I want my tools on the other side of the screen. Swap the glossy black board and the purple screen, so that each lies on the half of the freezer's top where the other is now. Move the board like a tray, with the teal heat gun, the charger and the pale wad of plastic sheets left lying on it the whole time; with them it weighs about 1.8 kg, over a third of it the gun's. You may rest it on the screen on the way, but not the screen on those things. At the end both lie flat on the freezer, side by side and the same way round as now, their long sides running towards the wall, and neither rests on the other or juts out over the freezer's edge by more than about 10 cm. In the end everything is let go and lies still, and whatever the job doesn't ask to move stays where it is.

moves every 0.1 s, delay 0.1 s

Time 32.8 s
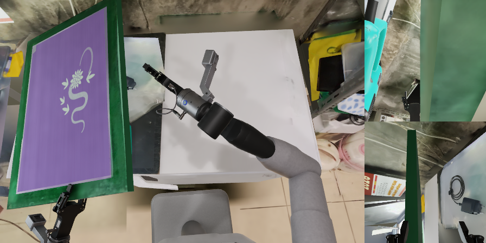C572 R475656337433532567542591499070e586671267 L423676256530477592454412493035e432647133

R483499479
R479500483
R474502485
R469503482
R482502489
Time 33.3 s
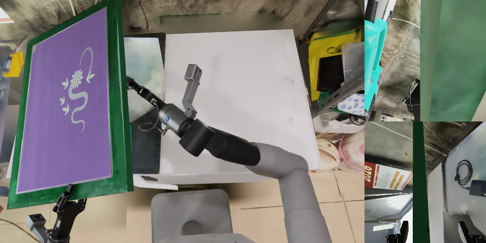C572 R464656327432532567542591499070e578672268 L423676256530477592454412493035e432647133

R486503501
R487504511
R487505511
R490504508
R492503506
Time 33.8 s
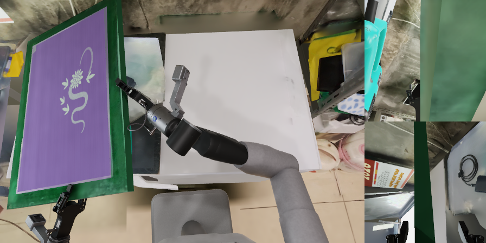C572 R456659329432532566542591499070e572672268 L423676256530477592454412493035e432647133

R493501505
R494501505
R494501505
R494501504e499492505
R494501504e500491505
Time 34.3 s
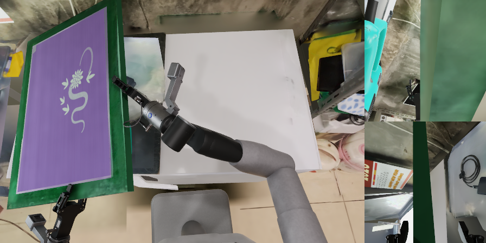C572 R453660331432532566542591499070e569671269 L423676256530477592454412493035e432647133

R497500504
R500500503
hold
hold
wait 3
R500500500501500500460
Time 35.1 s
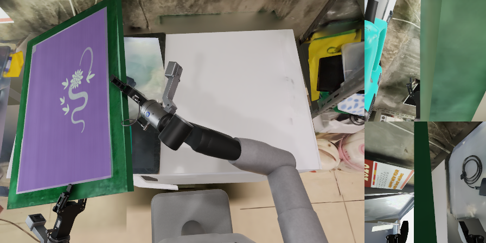C572 R452660332432532566542591500070e569669270 L423676256530477592454412493035e432647133

R500500500501500500460
R501500500500500500460
R501500501500500500460
R501500501500500500460
R501500500500500500460
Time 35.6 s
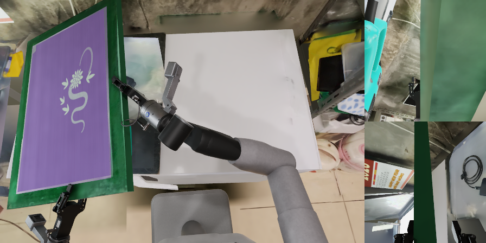C572 R452660332432531566542591500052e569669270 L423676256530477592454412493035e432647133

L500501500500500501537
L500501500500500501537
L500502500500501501531
L502504500499501501511
L501504500
